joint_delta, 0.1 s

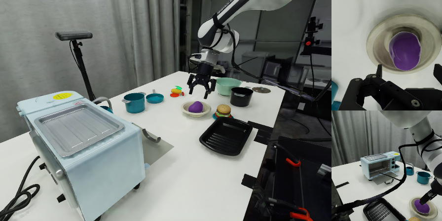R joints -48 32 21 -104 14 127 -117, 578 -243 92, 8 36 -93, -98 22 0, 88. Camera 289 507 431, 48 -74 -46, -85 -53 -3

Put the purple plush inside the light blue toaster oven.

R507525500488494533488499
